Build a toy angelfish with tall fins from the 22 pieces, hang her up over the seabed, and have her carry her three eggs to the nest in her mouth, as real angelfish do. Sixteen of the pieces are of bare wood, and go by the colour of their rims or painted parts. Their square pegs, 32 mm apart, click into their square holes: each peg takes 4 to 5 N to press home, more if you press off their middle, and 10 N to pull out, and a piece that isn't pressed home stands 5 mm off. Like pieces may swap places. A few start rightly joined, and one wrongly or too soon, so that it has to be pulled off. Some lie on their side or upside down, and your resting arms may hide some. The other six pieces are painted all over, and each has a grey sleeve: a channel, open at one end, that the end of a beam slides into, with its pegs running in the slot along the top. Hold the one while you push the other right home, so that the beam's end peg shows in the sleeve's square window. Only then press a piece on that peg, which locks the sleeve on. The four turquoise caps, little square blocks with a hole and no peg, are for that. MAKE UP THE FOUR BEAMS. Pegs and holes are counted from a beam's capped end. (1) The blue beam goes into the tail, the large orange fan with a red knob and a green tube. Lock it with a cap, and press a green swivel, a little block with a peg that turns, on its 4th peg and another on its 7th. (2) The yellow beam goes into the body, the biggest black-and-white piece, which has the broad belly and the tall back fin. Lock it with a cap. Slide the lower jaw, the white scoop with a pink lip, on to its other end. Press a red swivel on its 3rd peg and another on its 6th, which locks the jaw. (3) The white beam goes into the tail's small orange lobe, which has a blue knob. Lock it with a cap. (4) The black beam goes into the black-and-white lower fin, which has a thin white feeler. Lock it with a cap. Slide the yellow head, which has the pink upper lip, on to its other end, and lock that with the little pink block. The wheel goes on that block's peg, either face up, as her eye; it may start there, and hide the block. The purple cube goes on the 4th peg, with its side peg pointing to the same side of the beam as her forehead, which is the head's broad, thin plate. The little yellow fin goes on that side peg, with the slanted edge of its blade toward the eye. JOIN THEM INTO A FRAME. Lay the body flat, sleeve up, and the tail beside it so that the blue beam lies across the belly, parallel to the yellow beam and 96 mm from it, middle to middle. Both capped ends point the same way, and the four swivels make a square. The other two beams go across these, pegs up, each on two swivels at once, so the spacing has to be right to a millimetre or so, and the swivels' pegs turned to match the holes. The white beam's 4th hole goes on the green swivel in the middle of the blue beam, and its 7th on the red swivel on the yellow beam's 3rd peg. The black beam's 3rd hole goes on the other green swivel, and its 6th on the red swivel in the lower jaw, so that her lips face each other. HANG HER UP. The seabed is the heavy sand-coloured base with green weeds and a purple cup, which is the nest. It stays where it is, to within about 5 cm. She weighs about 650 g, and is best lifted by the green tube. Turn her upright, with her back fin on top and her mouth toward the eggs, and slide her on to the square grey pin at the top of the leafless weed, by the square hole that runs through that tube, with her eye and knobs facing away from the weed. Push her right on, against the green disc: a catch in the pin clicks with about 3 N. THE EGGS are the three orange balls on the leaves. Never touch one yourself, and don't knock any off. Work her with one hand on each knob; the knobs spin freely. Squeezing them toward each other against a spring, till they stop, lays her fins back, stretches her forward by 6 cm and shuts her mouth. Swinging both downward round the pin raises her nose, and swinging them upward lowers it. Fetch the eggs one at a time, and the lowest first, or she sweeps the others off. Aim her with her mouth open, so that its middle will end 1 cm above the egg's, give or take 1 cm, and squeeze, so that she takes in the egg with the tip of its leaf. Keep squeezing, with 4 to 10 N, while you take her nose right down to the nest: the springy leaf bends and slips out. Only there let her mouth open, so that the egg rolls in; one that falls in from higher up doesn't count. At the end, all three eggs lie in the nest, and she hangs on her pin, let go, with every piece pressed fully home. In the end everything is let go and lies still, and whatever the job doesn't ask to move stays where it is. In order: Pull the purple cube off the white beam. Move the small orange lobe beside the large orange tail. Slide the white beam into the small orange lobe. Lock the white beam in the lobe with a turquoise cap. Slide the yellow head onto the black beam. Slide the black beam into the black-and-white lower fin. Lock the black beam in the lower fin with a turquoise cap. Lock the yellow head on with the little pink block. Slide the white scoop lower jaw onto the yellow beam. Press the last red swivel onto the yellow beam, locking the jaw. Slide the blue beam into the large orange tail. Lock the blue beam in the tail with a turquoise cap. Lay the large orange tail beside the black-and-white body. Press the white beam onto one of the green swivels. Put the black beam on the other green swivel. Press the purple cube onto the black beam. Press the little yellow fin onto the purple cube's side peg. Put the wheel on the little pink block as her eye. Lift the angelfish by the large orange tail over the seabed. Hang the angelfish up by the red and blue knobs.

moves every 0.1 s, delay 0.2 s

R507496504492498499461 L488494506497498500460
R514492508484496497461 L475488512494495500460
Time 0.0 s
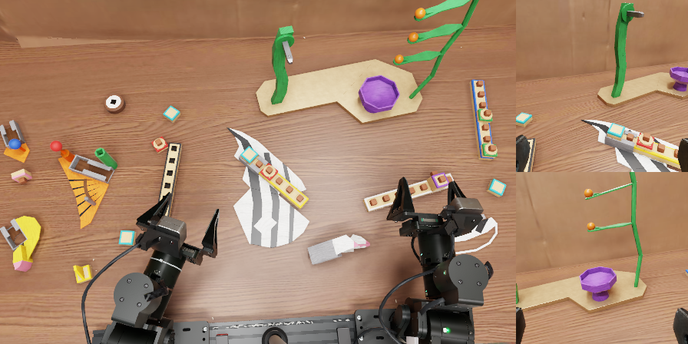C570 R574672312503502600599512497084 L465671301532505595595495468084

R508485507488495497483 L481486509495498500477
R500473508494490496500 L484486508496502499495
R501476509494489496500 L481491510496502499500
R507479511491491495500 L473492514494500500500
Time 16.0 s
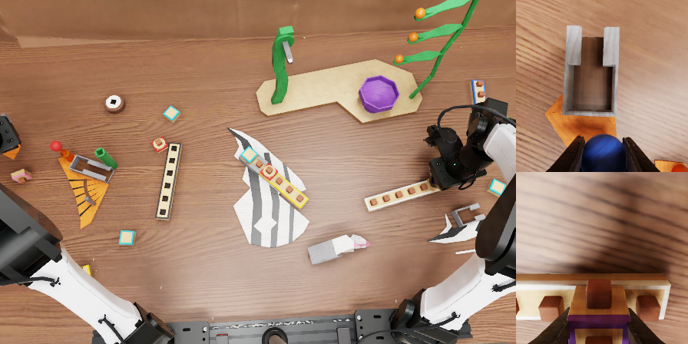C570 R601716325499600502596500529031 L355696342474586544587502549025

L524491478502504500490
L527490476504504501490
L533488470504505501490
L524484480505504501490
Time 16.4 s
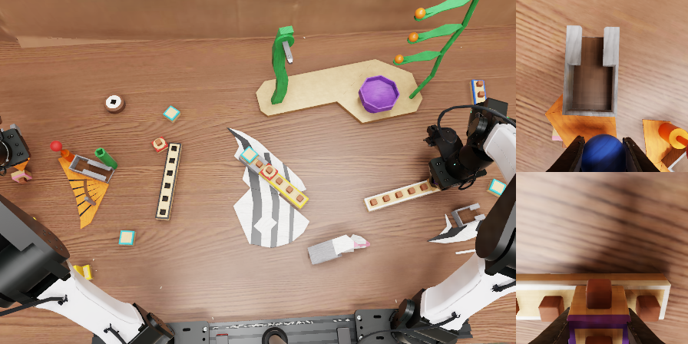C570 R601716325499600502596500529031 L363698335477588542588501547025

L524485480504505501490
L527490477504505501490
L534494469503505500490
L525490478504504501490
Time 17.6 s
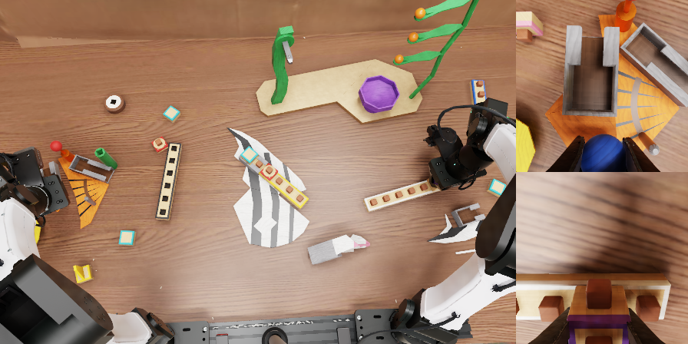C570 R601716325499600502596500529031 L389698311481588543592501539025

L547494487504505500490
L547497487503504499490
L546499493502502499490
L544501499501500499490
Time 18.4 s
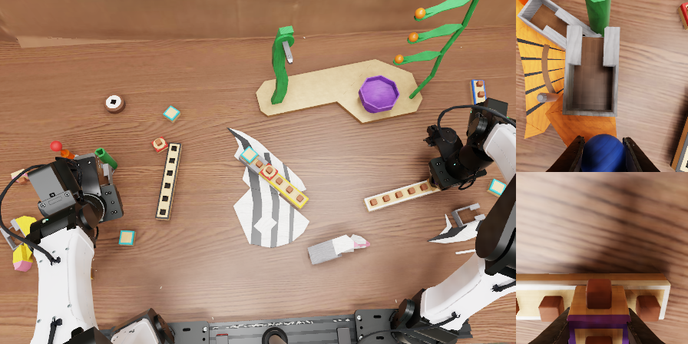C570 R601716325499600502596500529031 L418697312487587548597500526025

L520519502502496500490
L508528498501496500490
L503533492498497499490
L502529491497498499490
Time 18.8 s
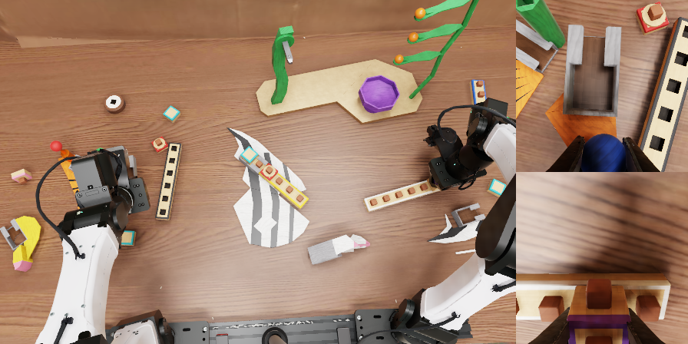C570 R601716325499600502596500529031 L427700317487585552597500525025

L501523493
L501520493
L501519491
L501517491
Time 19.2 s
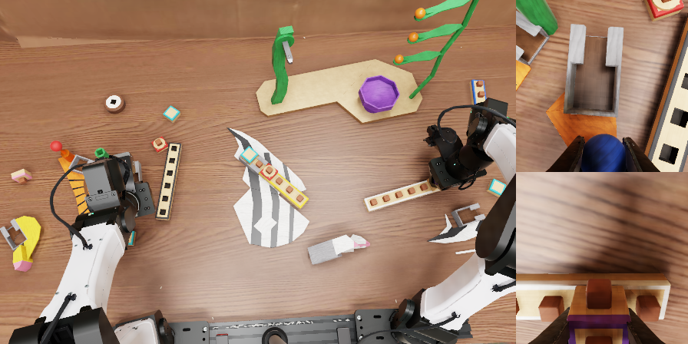C570 R601716325499600502596500529031 L427708316487585550597499526025

L501515492
L502514492
L501514492
L501514492
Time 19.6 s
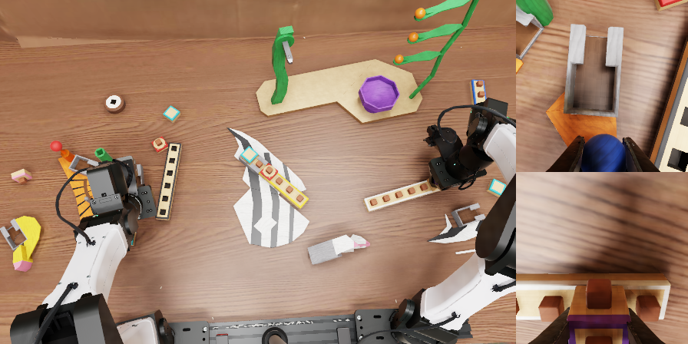C570 R601716325499600502596500529031 L427712316487586550597499526025

L501511492
L501508492
L501506493
L501505493
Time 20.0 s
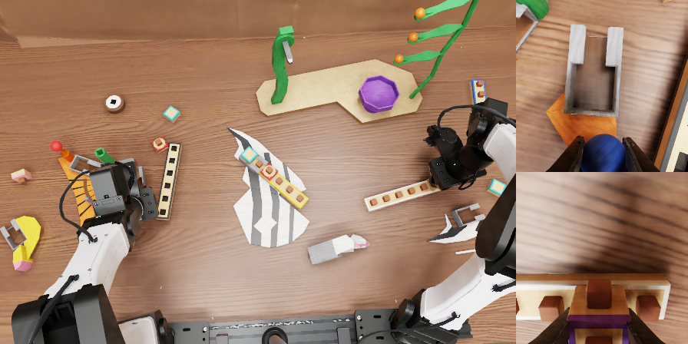C570 R601716325499600502596500529031 L427714316487586550597499526025

L501504494
L501502496
L501502496
L501502496
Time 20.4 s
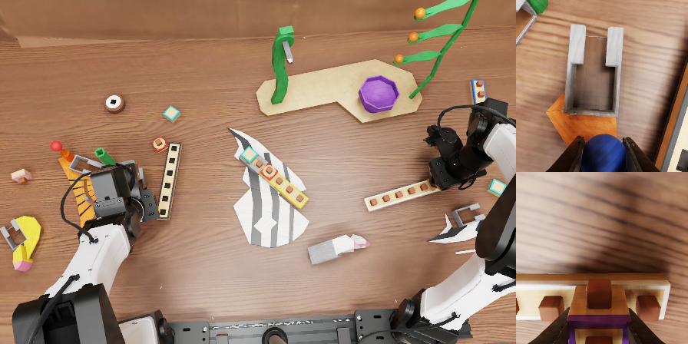C570 R601716325499600502596500529031 L427714315487586549597499526025

L501502496
L501502496
L501502496
L502502496
L502502496
L502502496
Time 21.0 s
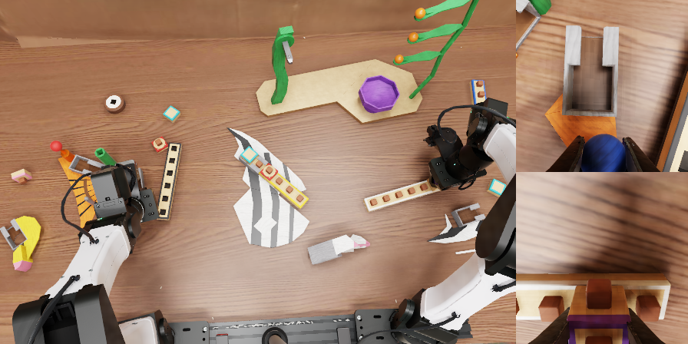C570 R601716325499600502596500529031 L427714315486586550596500527025

L502502496
L502502496500500499528
L501502496499500499528
L501502498499500500522
L499497503
L499497503
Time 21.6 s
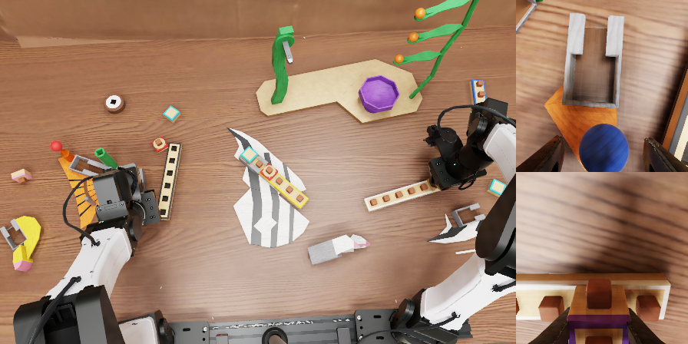C570 R601716325499600502596500529031 L427715314487586549596500527052

L499497503
L499497503
L499497503
L499497503
L499497503
L499497503
L499497503
L499497503
L499497503
L499497503
L499497503
L499497503
L499497503
L499498502
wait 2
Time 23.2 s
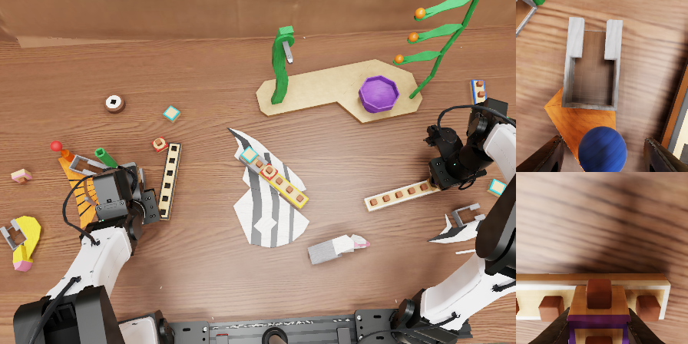C570 R601716325499600502596500529031 L427715314487586549596500527052

hold
R501494501502500499490 L499485503505500500500
R502488503505499498490 L498470507509499500500
R502482504507499497490 L497457511514499500500
R502481504508500497490 L498463512512499500500
R504473507511500496490 L499463506505497491521
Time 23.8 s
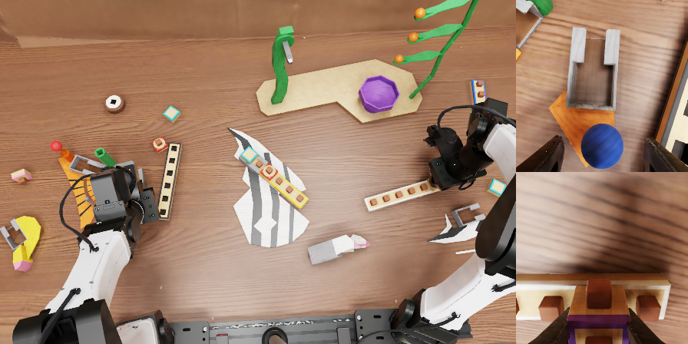C570 R601716324500600502596500529031 L427708316485582555596499527052

R505466510514500495490 L501461501499496483520
R504460509519499495490 L503453504498494478510
R503457507524498496490 L507450506498495476500
R499447502520497504490 L510454505496495475500
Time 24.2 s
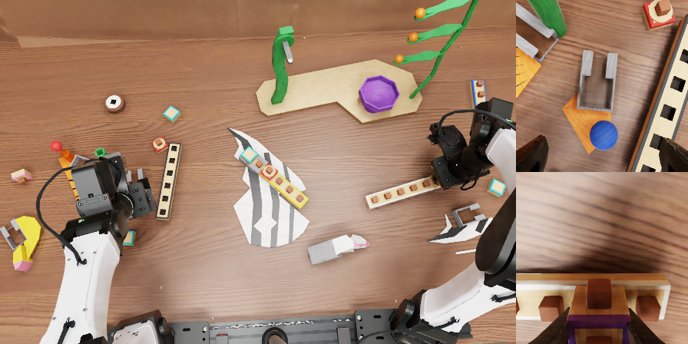C570 R601710327504599514595492529031 L426696315492585551594490532072

R496438499514494512490 L511459504494495474500
R494430502511493517490 L512463503492495474500
R494420512514492518490 L513463503492495473500
R490414515516491519490 L514462503493494474500
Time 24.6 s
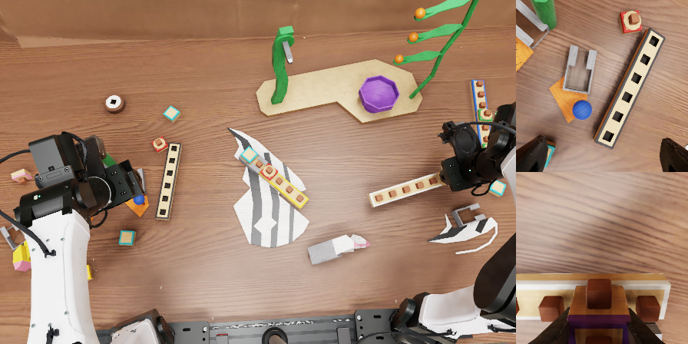C570 R600698322494598520595500530031 L428681314510590542588472539072

R486416513516491521490 L516462504493494474500
R478423511516491522490 L519461504493494473500
R473430510514491523490 L520461506493493473500
R466444509514492522490 L522466507495493475500
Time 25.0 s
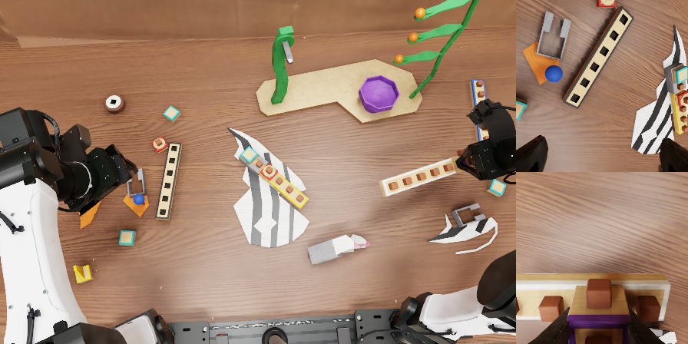C570 R594672322469592525591520537031 L433666312532589531575456550072

R463454510515493521490 L523472507495493477500
R464463507513494519490 L522478505495494479500
R460469505512495519490 L526484505495494479500
R454474505512495519490 L531489504494495479500
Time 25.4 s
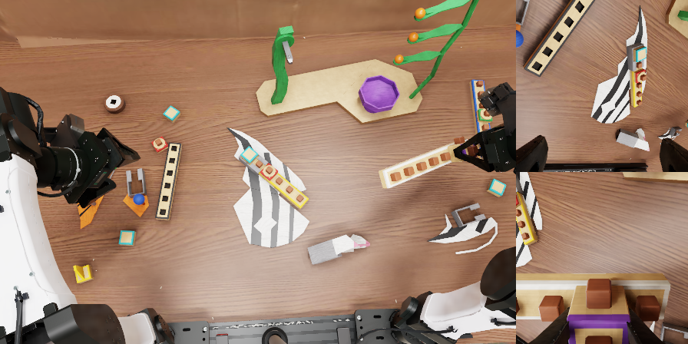C570 R585663322450582527583536543031 L439657313547583528562446557072

R453478501511495518490 L532492503493495480500
R451480497510496519490 L534494502492495479500
R450479497511497520490 L536497501491495478500
R453479496509497520490 L534500499491495478500
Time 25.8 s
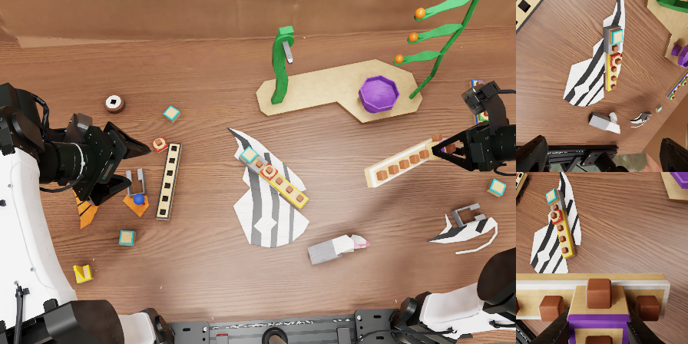C570 R573662322437574526574546549031 L446654313557577528552440561072

R453478496508498521490 L535501497490495478500
R452478496508498522490 L536499498491495478500
R454478495507498521490 L535496497492495479500
R453476494506498522490 L535494496492495479500
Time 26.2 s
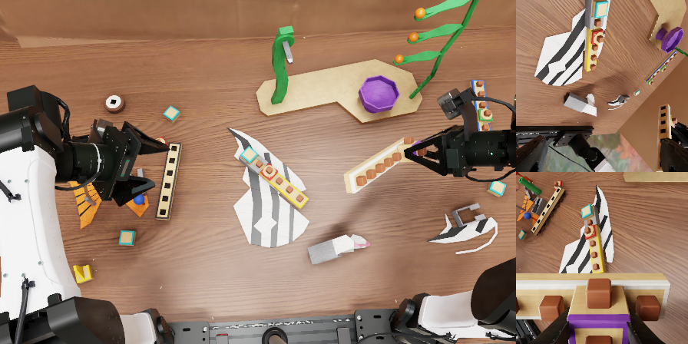C570 R558662321424560525562556555031 L457656313571567522538438569072

R452476494505499523490 L536493495491495478500
R454477492503499523490 L534494494490495479500
R454476490500498524490 L531499494488495479500
R454476489499498525490 L528503494487495480500
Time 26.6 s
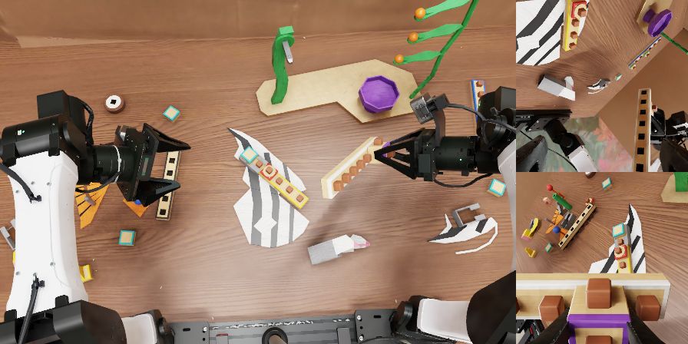C570 R545661320415547525552561560031 L465656313579558521527437573072

R455477487497498525490 L525505494486495481500
R455477483493497525490 L521505494485496485500
R455479481489496525490 L518505494486496489500
R457484479485495524490 L516506495487497492500
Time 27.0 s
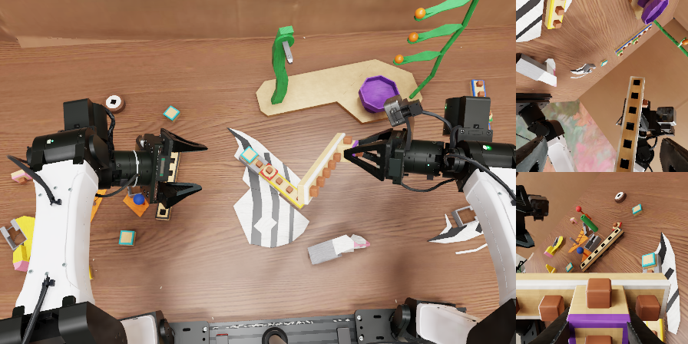C570 R529659321407525525536560572031 L473660314585548519514442581072

R458489478480495523490 L515508495489498494500
R459493480478494521490 L515509496491498495500
R460497484477495518490 L514510496491499496500
R461503492477497516490 L510507494492499497500
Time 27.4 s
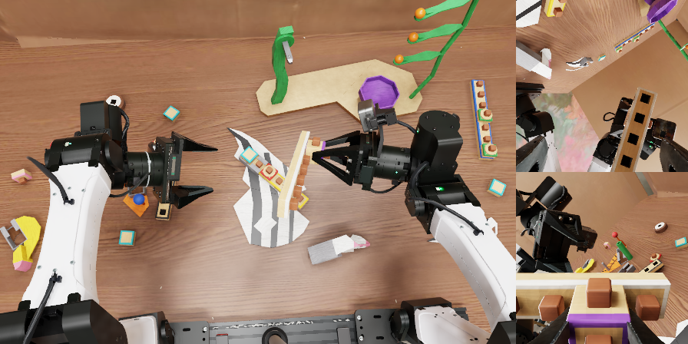C570 R515654316402505517516562577031 L476663314586548518512447584072

R461506498479499515490 L506504494494499497500
R463505502482500514490 L503503495496499498500
R469510505483501511490 L502503495497500498500
R475514507484503508490 L502502495
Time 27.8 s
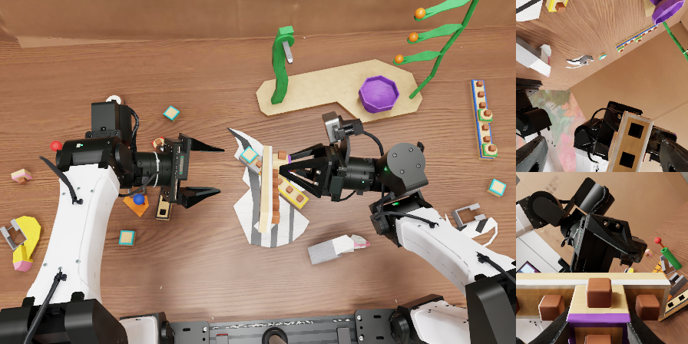C570 R500654310401490508498571570031 L478664314586548516511452587072

R484512507488503505490 L503502496
R493512507488504500490 L503502496
R499511507489504495490 L502502496
R501510505491503493490 L502502496
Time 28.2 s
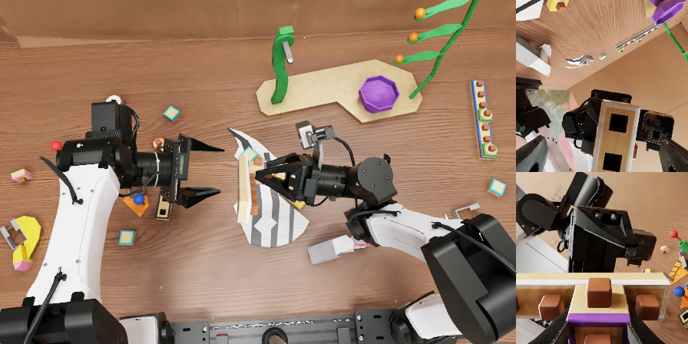C570 R493660310401487509494580559031 L478664314586548516511452587072

R502497501498502497490 L502502496
R502488499505502500490 L502502496
R502490500505502500490 L502502496
R502495500503501498490 L502502496
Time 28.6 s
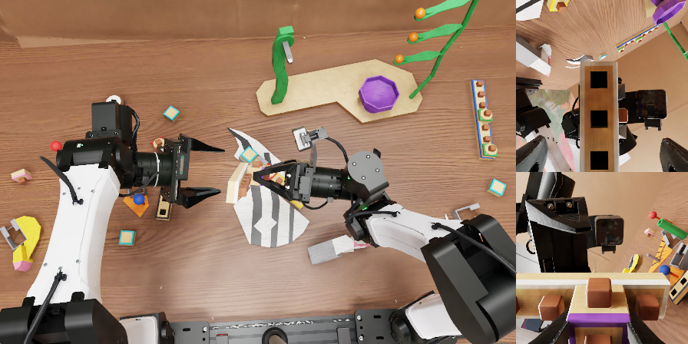C570 R493667311401496511502588548031 L478664314586548516511452587072

R502496500502501498490 L502502496
R502494499504501499490 L502501497
R502491499505501499490 L502499498
R502489499505501500490 L502498499
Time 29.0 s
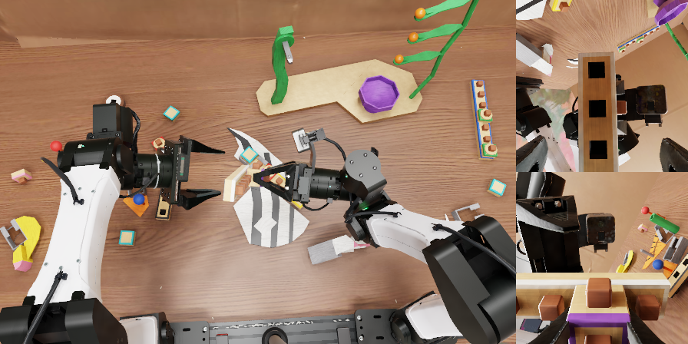C570 R493670311401500512506590544031 L478665313587548515511453588072

R502487499506501501490 L501498499
R501485500506501502490 L501498500
R501485500506501502490
R501485500506501502490
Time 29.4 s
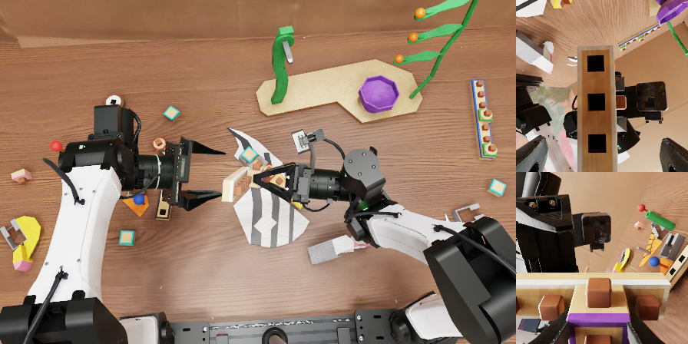C570 R493671311401502512507590543031 L479665313587547515510454588072

R501485500506501502490
R501485499506501502490
R501485499506500502490
R501488499505500501490
R501490500504500501490
R501490500504500501490
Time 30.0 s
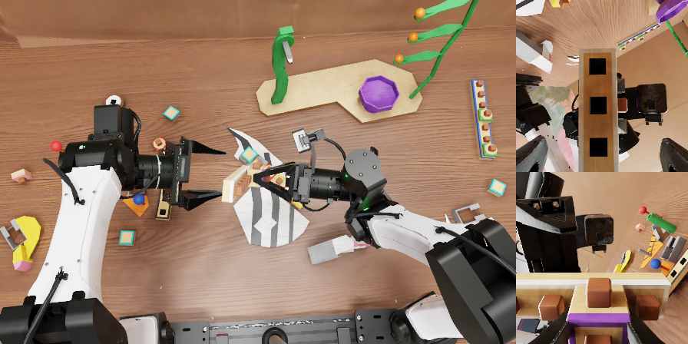C570 R493670311401502512507589544031 L479664313587547515510453588072

R501490500504500501490
R501490500504500501490
R501490500504500501490
R501490500504500501490
R501490500504500501490
R501491500503500501490
R501493500
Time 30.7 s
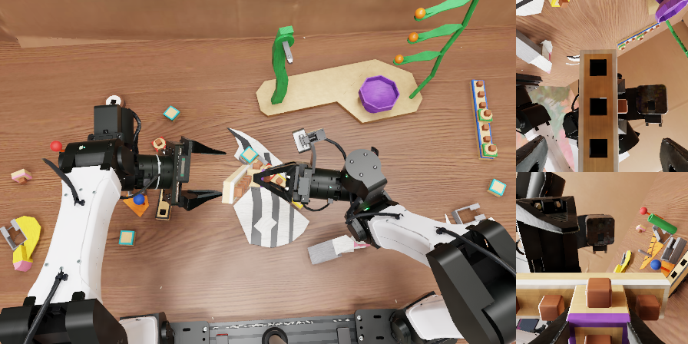C570 R493669311401501512507589546031 L479664313587546515510453588072

R501493500
R501493500
R501493500
R501494500
R501495501
R500497501
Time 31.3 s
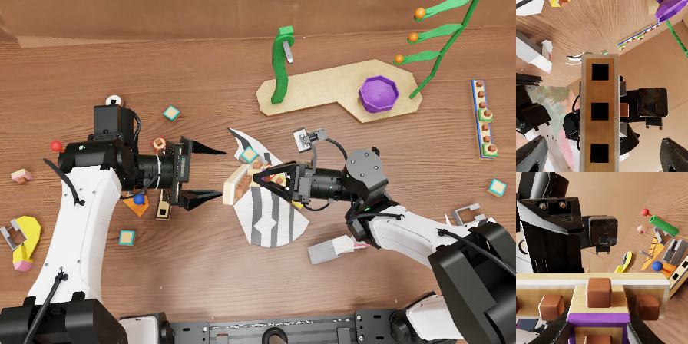C570 R493668311401500512506588547031 L479664313587546515510453588072

R500498501
R501498501
R500498501
R500498501
R500498501
R500498501
R500498501
R500498501
R500498501
R500498501 L506504500500500499500
R500498501 L512507500
R500498501 L516509499497499498500
R500498501 L514508498495499498500
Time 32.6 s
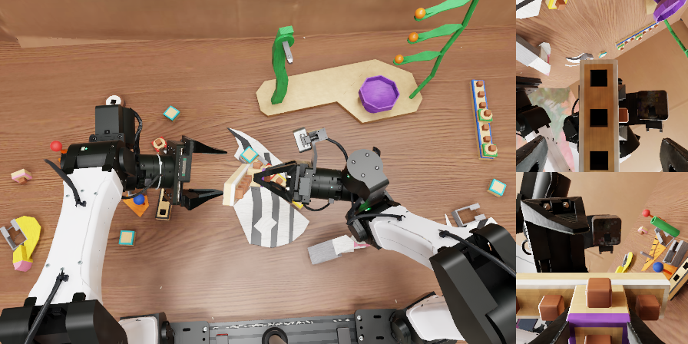C570 R493668311401500512506588547031 L481665314587546516511450586072

R500498501 L511507498494498498500
R500498501 L506505499495498498500
R500498501 L505503499495499499500
R500499501 L506503500496499499500
